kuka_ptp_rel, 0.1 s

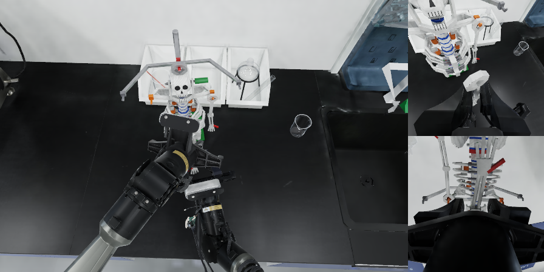R joints 47 114 -65 39 -56 -27, 439 17 222, 96 27 10, -27 96 -3, 33. L joints -36 111 -115 13 56 -27, 447 20 278, 68 -24 -69, -26 -96 8, 8. Camera 170 -13 839, 47 2 -88, 4 -100 0

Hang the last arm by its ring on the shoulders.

R: PTP_REL {A1 0.45, A2 -0.63, A3 1.32, A4 0.18, A5 -0.68, A6 0.24}
R: GRIP(34.0)
L: GRIP(0.0)
